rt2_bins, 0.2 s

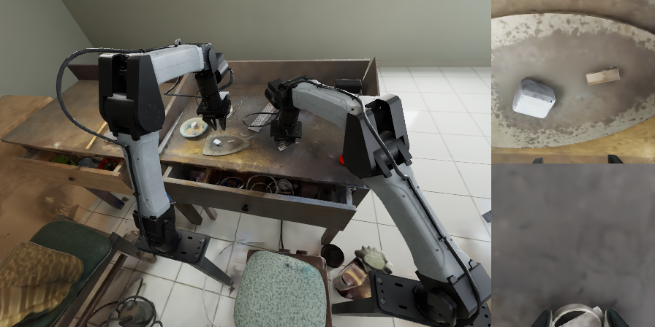R 412 45 17, 13 11 -98, 11 -99 -10, 24. L 388 268 100, -1 0 -100, 9 -100 0, 29. Camera -94 -3 559, 57 24 -79, 23 -96 -12

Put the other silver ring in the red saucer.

0 128 129 135 130 127 128 255 128 128 128 128 128 128 181
